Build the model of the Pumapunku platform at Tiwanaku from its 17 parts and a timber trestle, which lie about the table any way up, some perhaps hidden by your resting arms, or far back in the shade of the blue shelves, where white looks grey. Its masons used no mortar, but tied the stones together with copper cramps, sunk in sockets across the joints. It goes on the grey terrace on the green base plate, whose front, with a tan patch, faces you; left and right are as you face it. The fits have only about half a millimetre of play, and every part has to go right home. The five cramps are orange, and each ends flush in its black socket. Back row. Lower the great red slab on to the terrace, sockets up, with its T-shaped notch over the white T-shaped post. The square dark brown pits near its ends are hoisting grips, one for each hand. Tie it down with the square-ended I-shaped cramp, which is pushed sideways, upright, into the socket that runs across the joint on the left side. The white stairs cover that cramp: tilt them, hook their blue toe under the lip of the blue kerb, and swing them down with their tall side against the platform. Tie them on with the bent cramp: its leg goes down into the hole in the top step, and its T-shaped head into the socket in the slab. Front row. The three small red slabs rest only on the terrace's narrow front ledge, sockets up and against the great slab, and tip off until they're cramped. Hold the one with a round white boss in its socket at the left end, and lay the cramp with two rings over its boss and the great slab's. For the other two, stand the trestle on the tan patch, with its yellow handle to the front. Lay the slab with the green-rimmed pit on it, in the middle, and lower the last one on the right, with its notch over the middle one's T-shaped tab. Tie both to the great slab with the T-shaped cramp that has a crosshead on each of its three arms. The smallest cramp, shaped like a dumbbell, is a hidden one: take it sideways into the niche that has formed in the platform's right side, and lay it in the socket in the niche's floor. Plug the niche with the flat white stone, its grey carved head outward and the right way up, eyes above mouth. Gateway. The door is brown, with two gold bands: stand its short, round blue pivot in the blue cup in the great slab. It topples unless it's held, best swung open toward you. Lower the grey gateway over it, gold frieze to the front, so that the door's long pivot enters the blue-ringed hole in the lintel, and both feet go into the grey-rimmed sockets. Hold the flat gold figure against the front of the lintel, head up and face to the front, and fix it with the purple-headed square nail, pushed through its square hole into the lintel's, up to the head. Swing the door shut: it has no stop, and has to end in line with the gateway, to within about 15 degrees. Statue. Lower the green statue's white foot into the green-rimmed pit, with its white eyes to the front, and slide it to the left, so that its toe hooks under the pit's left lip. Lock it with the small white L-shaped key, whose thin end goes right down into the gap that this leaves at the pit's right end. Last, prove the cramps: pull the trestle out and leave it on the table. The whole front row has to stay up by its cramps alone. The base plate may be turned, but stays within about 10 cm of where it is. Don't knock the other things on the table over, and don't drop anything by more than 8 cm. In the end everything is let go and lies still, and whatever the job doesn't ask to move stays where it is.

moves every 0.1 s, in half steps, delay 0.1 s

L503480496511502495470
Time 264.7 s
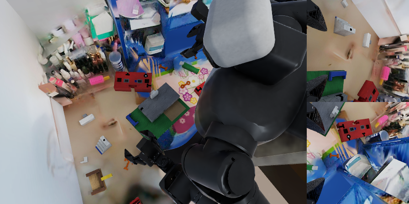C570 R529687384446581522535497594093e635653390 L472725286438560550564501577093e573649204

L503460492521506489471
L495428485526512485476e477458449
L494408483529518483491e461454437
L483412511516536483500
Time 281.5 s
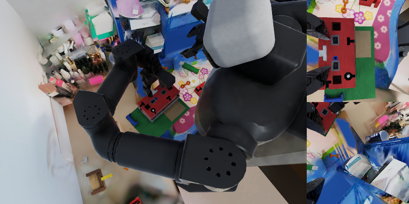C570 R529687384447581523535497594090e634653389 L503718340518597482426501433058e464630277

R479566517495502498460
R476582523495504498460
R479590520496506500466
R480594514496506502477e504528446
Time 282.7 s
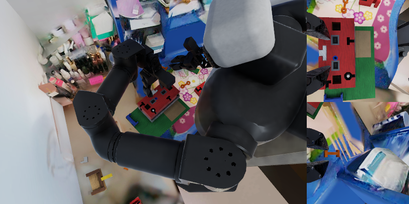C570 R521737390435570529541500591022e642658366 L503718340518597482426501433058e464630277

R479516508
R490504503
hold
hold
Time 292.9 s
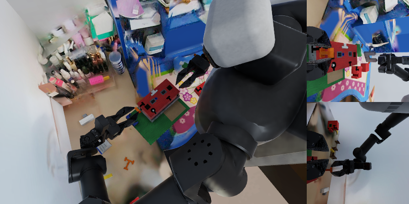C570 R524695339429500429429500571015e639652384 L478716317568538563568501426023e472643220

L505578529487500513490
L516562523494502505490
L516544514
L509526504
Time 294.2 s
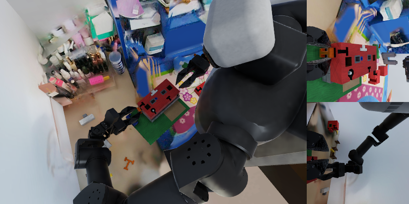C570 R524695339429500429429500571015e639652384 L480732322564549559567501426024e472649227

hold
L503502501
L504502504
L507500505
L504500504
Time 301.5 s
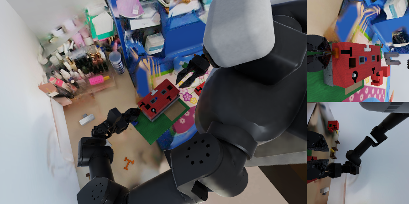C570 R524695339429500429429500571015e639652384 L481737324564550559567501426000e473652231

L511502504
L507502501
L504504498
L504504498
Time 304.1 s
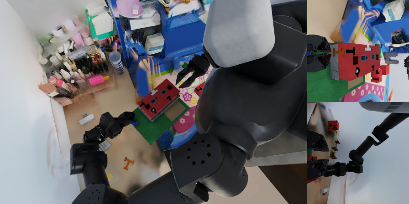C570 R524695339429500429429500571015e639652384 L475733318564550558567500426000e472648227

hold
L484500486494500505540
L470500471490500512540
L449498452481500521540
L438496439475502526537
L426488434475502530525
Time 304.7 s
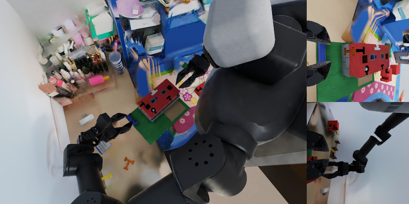C570 R524695339429500429429500571015e639652384 L467733310558562552567499426043e470642222

L425488430473500531514
L424484429471500532505
L426480430471500532500
L426482430473500531500e512470465
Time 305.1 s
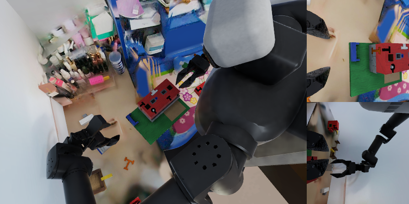C570 R524695339429500429429500571015e639652384 L451731295541584536567500425063e469632214

L427486427472498530500e512480470
L437504442477496525500
L450524454481498521500
L480536479490500512500
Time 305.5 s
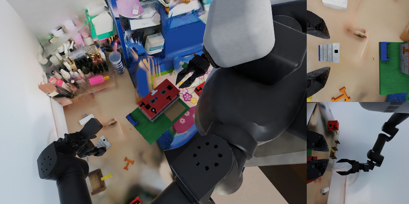C570 R524695339429500429429500571015e639652384 L436730281522596520568499426063e471627210

L503540501
L509528504
L506512499
L502504499
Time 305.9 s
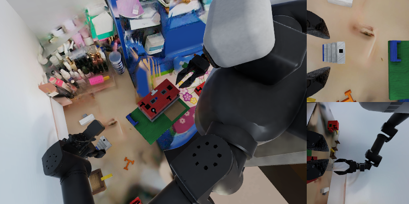C570 R524695339429500429429500571015e639652384 L435735280519597517568500426063e470629211

L500504500
L502504499
L502504499
hold
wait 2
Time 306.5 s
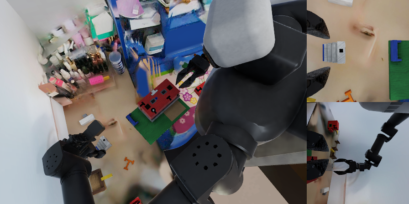C570 R524695339429500429429500571015e639652384 L435736280519597517568500426063e470629211

hold
L504520504
L506540508
L513548507
L512546505
L509536504
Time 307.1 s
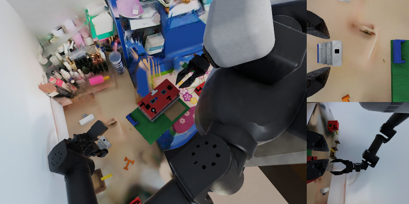C570 R524695339429500429429500571015e639652384 L437743282519597517568500427063e470632214

L506526504
L504512503502500499460
L503504501502500499460
L499500498500500500460
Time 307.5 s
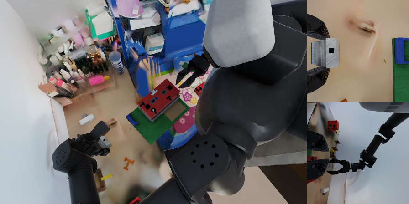C570 R524695339429500429429500571015e639652384 L438748282519597517568500426053e470635216

L499500498500500500460
L499500498500500500460
L499500498500500500460
hold
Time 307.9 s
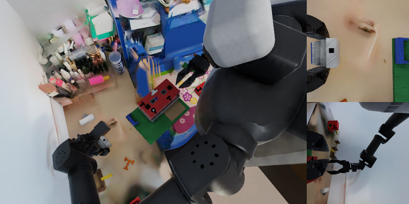C570 R524695339429500429429500571015e639652384 L438748282519597518568500426052e470634215

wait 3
L500478500
L500458500
L507434514503500496490
L516422528506500495490
L543444554514500488490
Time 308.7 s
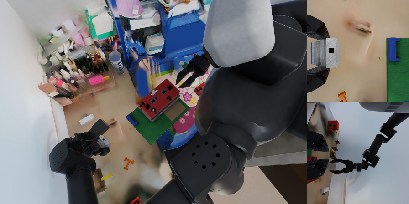C570 R524695339429500429429500571015e639652384 L440739283521596518568498427052e470631213

L569468575521502483490
L581482580523502479490
L584480583522502478490
L583480579521502478490
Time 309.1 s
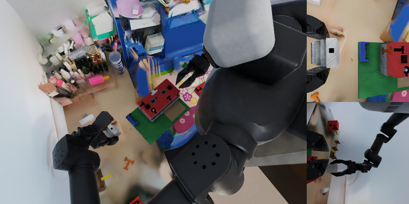C570 R524695339429500429429500571015e639652384 L453732296533589531568499427052e470632212

L584478583521504480490e507534514
L583478581521502478490e508540516
L587476584522500478490
L565496566519502484490
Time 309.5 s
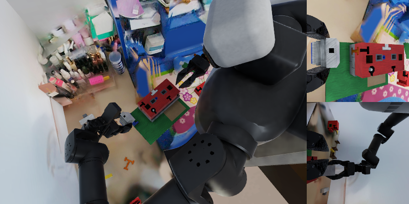C570 R524695339429500429429500571015e639652384 L469729312546578543568499427052e471637215

L549514545512502487490
L522530522504500494490
L511534508
L502520504
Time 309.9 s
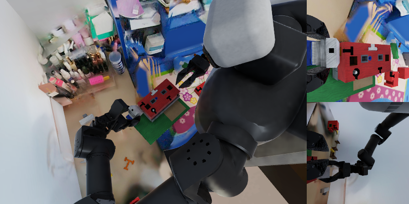C570 R524695339429500429429500571015e639652384 L477732320552571547568500426052e472643219

L504506503
L503498505
L503496505
L503496505
L503496505
L502498504
hold
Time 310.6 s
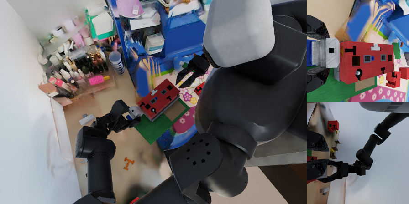C570 R524695339429500429429500571015e639652384 L478734320552571547568499426052e472644220

hold
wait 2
L500508500
L501518502499500503490
L500526500497500504490
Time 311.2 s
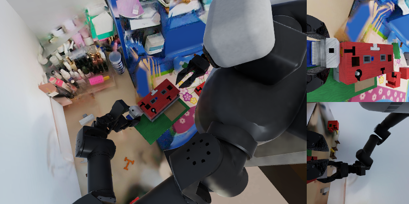C570 R524695339429500429429500571015e639652384 L478735320552571547567500426052e472644220

L504526498496500502490
L501522497494498505490
L498516496493498508490
L502506499493500508490
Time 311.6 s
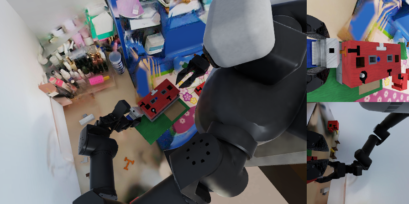C570 R524695339429500429429500571015e639652384 L478739320549574545568500426052e472645222

L499504498491500509490
L499504498491500509490
L499504498491500509490
L500504500491500509490
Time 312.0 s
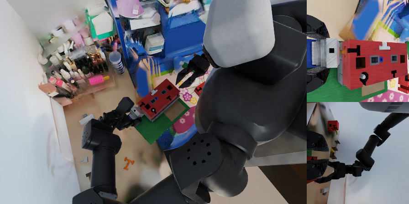C570 R524695339429500429429500571015e639652384 L478740320544580541567500426052e471645222

L500506500490500512490
L499506498490500512490
L500504500489500510490
L500504500491500509490
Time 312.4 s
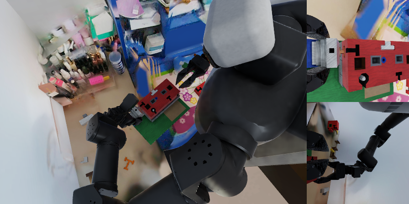C570 R524695339429500429429500571015e639652384 L478742321538586535567500426052e471644224

L499504498493500508490
L499504498493500508490
L500504500491500509490
L500506500489500510490
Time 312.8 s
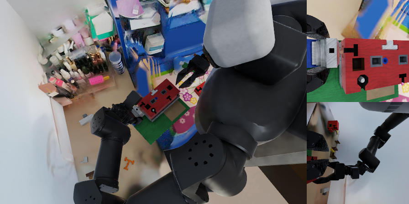C570 R524695339429500429429500571015e639652384 L478742321533590530567500426052e470645226

L500506500490500512490
L500504500493500508490
L502502499495500507490
L500504500495500507490
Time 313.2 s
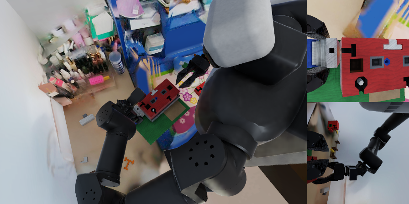C570 R524695339429500429429500571015e639652384 L478743321527593524567500426052e469645229

L503504501494500505490
L502504499494500505490
L502504499495502507490
L502504499495502507490
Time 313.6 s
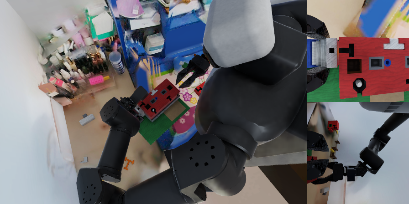C570 R524695339429500429429500571015e639652384 L478744321522595521567500426052e469646232

L503506501494500505490
L500504500e504512509
hold
hold
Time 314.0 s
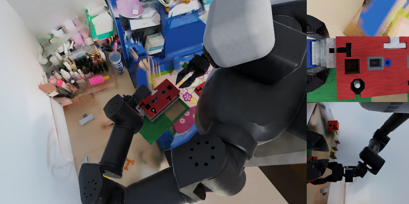C570 R524695339429500429429500571015e639652384 L479745321520596518567500426052e469647234

hold
hold
L500502500498500501514
L500502500498500501508
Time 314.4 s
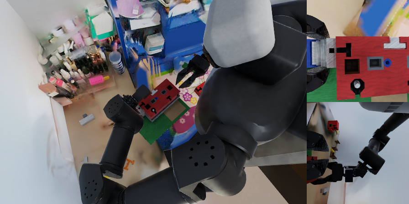C570 R524695339429500429429500571015e639652384 L479745321519597517567500426052e469647234

L502502499500500500506
L498502496
L500502496
hold
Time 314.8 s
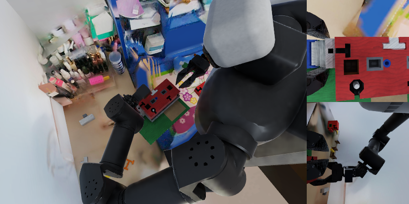C570 R524695339429500429429500571015e639652384 L479745321519597518567500426059e469648234

hold
L498490496
L496480496
L491466496
L488456495
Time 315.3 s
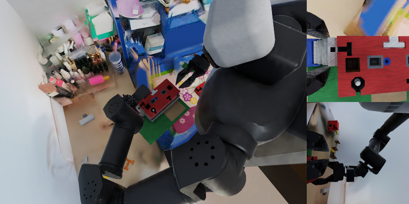C570 R524695339429500429429500571015e639652384 L478742320520597517567499426059e468646233

L489460496
L492468497
L496482500
L496492502
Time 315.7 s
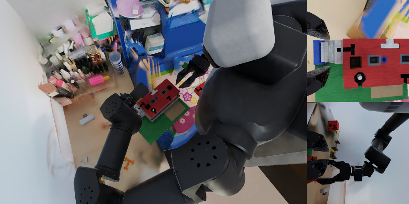C570 R524695339429500429429500571015e639652384 L477736319519597517567500426059e467643231

hold
hold
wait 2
R519510515508498498514
R539518528519494497514
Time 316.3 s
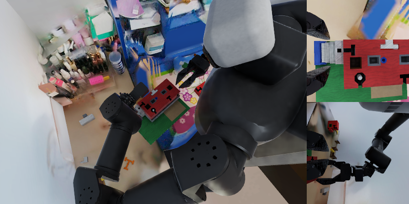C570 R524696339429500429429499571017e639651385 L477735319519597517567500426059e467643231

R562530547530490494511
R579534559537486488500
R589534565540484486500
R594530562541484488500
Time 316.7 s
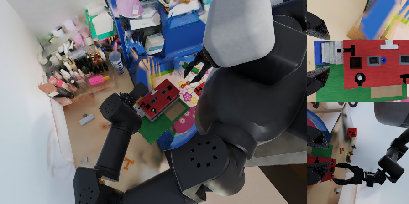C570 R538702349436521426423488563029e642638394 L477735319519597517567500426059e467643231

R594530562538486487500
R594528562538486486500
R594526567541486484500
R594522576543488483500
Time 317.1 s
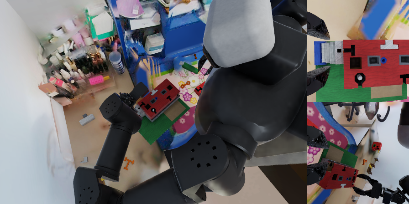C570 R557708362448548429415479548029e646621397 L477735319519597517567500426059e467643231

R591518579543486483500
R590516580543486483500
R588514581543486483500
R590512580545486482500e525462456
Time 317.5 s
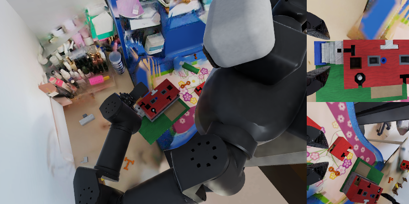C570 R577713378464574443407478531029e655613386 L477735319519597517567500426059e467643231

R590508580545486482500e522462455
R593508578544488480500
R593508578544488480500
R589504578544488480500
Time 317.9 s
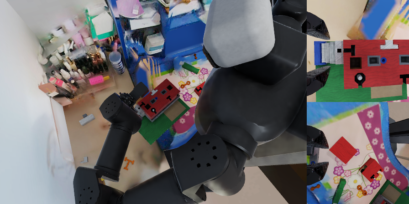C570 R597716395481593468402485514029e660608376 L477735319519597517567500426059e467643231

R582502573539488480500
R576500567535488480500
R556498548527492487500
R536498531518496491500
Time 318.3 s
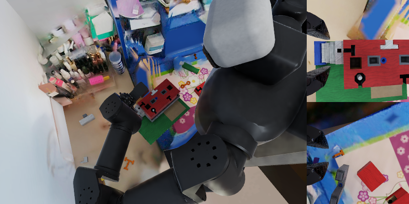C570 R614717410497600494400497502029e663606368 L477735319519597517567500426059e467643231

R515498517509498496500e501490493
R501498506e498490501
hold
hold
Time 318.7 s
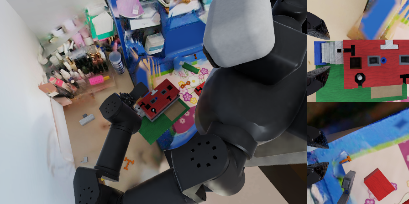C570 R618717413500600500400500501029e663605365 L477735319519597517567500426059e467643230

hold
hold
R500508496500508509490 L493482490
R501514488498516519490 L486464480
R509524478496528531492 L473454460
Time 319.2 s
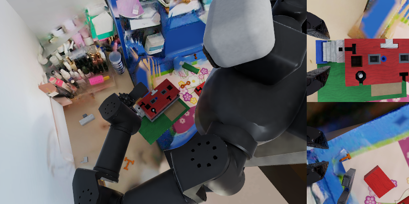C570 R617717412495600500400495504025e663605363 L476733317520597517567499426059e467641228

R507530474496534540500 L472452440503500501500
R511532468493540544500 L471462420
R504530464490540547500 L474470408
R507524465488540547500 L476470404
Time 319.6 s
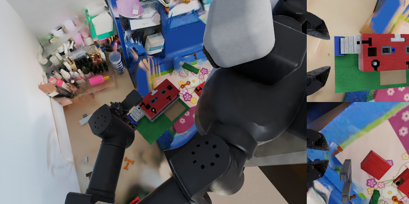C570 R617723406464593501410466528020e665611351 L471724304519596518567501426059e470632215

R508518467487540545500 L477466406
R508512471487542545500 L480470416
R509508473486544543500e495528489 L479474423
R510506479482546540500e496526497 L486480440
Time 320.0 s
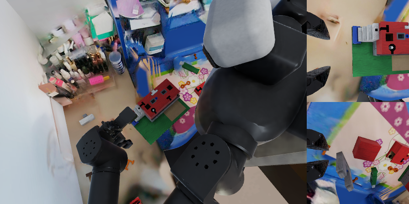C570 R617724400436576508439443554020e664619344 L467718286520596518567500426059e477622200

R511506477480544539500 L487482457
R505506484481548539500 L496490479
R503508487480550535500 L497498495
R499510485479548533500e491528496
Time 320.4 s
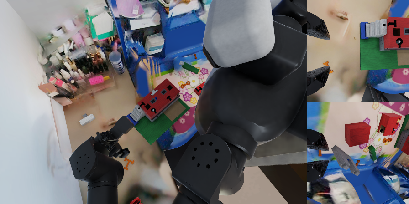C570 R618724397421557524480439577020e662625343 L465715279519597518567500426059e482617194

R495512487478546531500e493526499
R493516486472546530500
R493518490472548530500
R496524488473546527500
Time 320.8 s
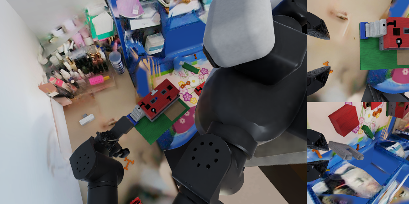C570 R617725397422543545523452585020e661630341 L465715279519596518567500426059e482617194

R498526487475546526500
R501530488475550526500
R501532488476552528500e488520481
R497534486479552526500e485526479
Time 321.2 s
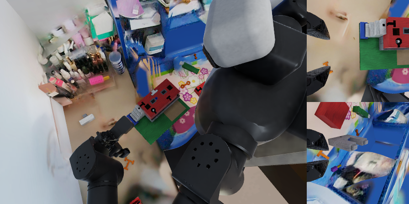C570 R619729398435539566561474575020e659635337 L465715279519596518567501426059e481617195

R495538482481552525500
R491540487484548526500
R487542493485544523500
R479532513491526513500
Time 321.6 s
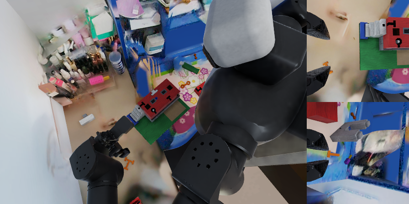C570 R620737396456539581587495549020e655640332 L465715279519596518567501426059e481617195

R475520526498508505500e496522531
R487508522e501514533
R489504505
R497504495
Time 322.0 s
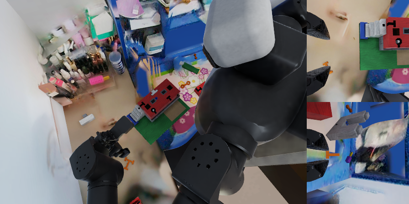C570 R617740400461539584590500543020e654644334 L465715279519596518567501426059e481617195

hold
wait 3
R493508517
R486516534
R479518542
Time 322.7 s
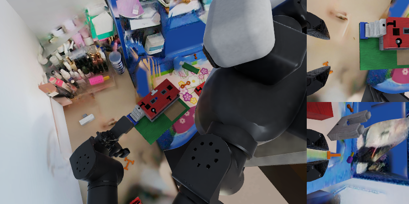C570 R616742401461539583591500542020e653645335 L465715279519596518567501426059e481617195

R479516542
R485512532e497514530
R488508526e498510528
R492506511498498501480
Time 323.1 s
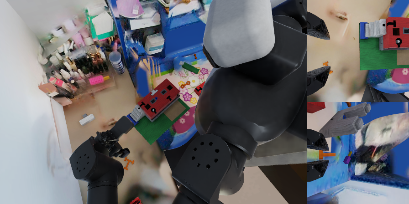C570 R613745409461539584591500542020e652648340 L465715279519596518567501426059e481617195

R497502504498500501480
R497500499500500500488
R499500498500500500493
R502500499500500500493
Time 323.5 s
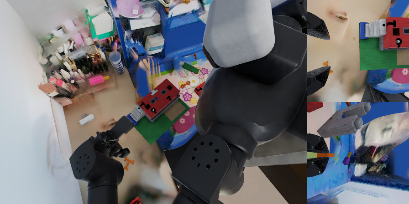C570 R612745410461539583591501542007e653648341 L465715279519596518567501426059e481617195

R502500499500500500493
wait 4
R500478500
R500456500
R496424513503496501493
R488404524503492501493
